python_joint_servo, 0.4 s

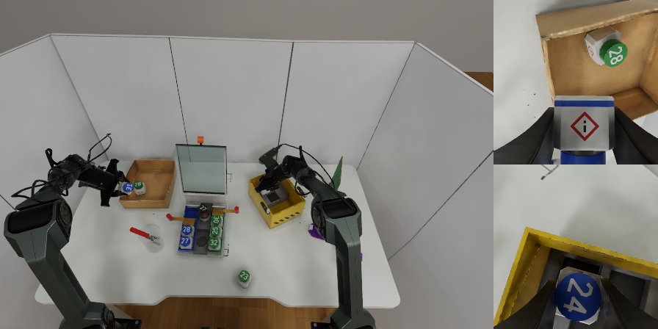R joints 13 131 -101 22 41 -44, 516 -124 94, 33 35 -88, 69 -72 -2, 33. L joints 22 118 -86 -26 53 -52, 449 390 138, 33 -27 -90, 94 -2 35, 40. Camera -103 -45 923, 65 -1 -76, 1 -100 2
right.servo_j([0.227, 2.280, -1.764, 0.377, 0.715, -0.760])
right.gripper.move(0.033)
left.servo_j([0.387, 2.053, -1.503, -0.461, 0.918, -0.899])
left.gripper.move(0.040)

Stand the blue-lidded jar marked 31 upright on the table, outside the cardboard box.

right.servo_j([0.229, 2.275, -1.771, 0.394, 0.706, -0.761])
right.gripper.move(0.000)
left.servo_j([0.388, 2.041, -1.503, -0.478, 0.923, -0.892])
left.gripper.move(0.000)
